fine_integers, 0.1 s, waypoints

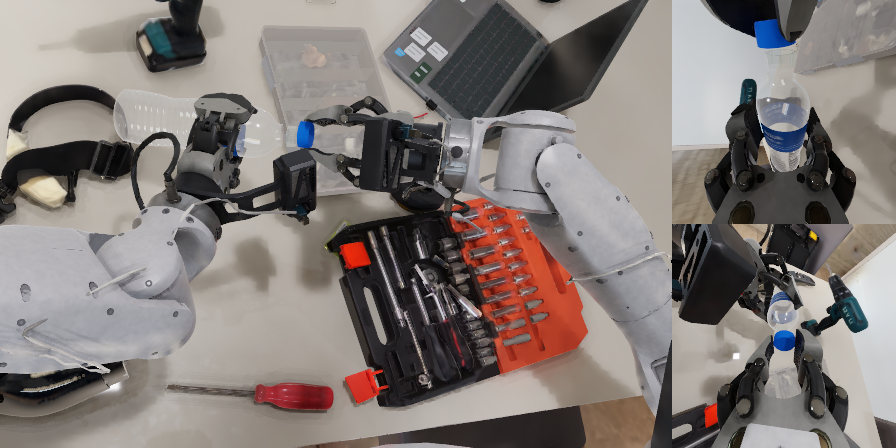R 465 -35 214, 28 86 -43, 88 -6 46, 28. L 493 40 170, 86 -44 -27, -42 -28 -87, 60. Camera 148 204 797, 32 -38 -87, -11 -92 37
46515,-3532,21431,-14841,-18567,-14125,2828,49302,4003,17017,-15678,15975,-16077,5978

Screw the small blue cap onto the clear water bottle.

46833,-2415,20713,-14970,-18541,-14031,2278,49300,4004,16981,-15793,15958,-15987,1930
